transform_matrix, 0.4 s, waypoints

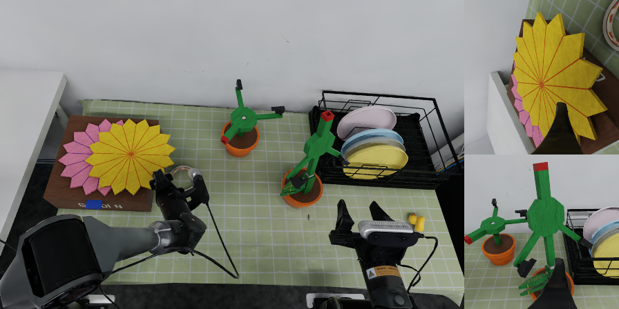R 196 -305 327, 96 -2 -28, -2 -100 -1, 58. L 305 121 162, 70 39 -60, -53 -28 -80, 49. Camera 5 -2 893, 47 -7 -88, -1 -100 8
right matrix: 0.277 -0.024 0.961 0.196 -0.017 -1.000 -0.020 -0.305 0.961 -0.011 -0.277 0.327; gripper: 0.058
left matrix: 0.479 -0.527 0.702 0.305 -0.878 -0.278 0.390 0.121 -0.010 -0.803 -0.596 0.162; gripper: 0.049

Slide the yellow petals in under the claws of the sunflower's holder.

right matrix: 0.277 -0.022 0.961 0.196 -0.017 -1.000 -0.018 -0.305 0.961 -0.011 -0.277 0.327
left matrix: 0.442 -0.517 0.733 0.302 -0.897 -0.251 0.364 0.115 -0.004 -0.819 -0.574 0.150; gripper: 0.050
